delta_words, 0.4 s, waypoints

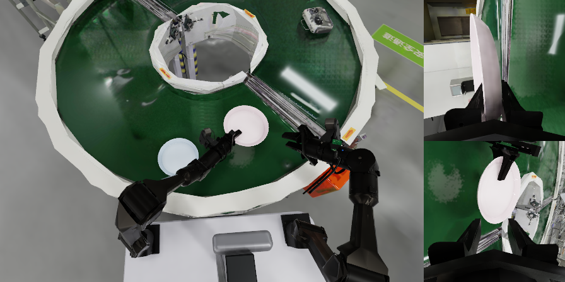R 251 664 278, -54 64 55, -46 -77 44, 35. L 106 780 354, 65 27 71, -22 96 -17, 12. Camera 921, 0 93 38, 100 0 0

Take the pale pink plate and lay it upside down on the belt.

R down 2 tipaway 0 open 1 L down 1 tipaway 3 cw 1 tipleft 4 close 12
